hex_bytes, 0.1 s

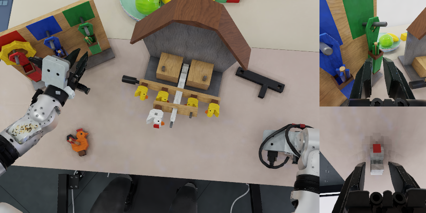R 354 791 76, 22 97 -4, 19 -1 98, 36. L -180 648 282, 37 19 91, 92 4 -38, 16. Camera 820, 0 97 24, 100 0 0

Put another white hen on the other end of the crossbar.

8077FE80F8008008008BD800800800800800800CBB
